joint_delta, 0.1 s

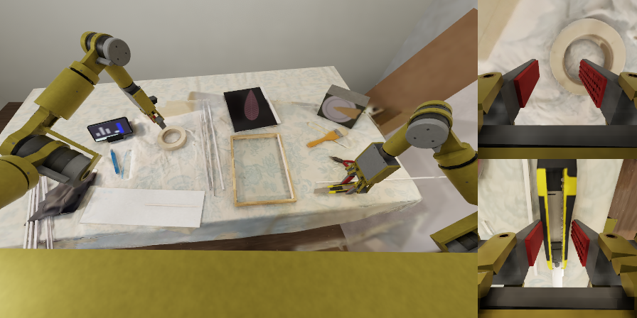R joints -70 62 -123 120 45 -114 -46, 374 -396 26, -5 10 -99, -99 -11 4, 34. L joints -145 -84 125 -59 -34 95 12, 641 351 82, 14 -11 -98, -64 -77 -1, 48. Torso joints 388. Base. Head 0 55. Camera 63 0 684, 55 1 -84, 1 -100 -1

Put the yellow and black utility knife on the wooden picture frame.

R497508508500493493493466 L500500500500500500500502 B500500499
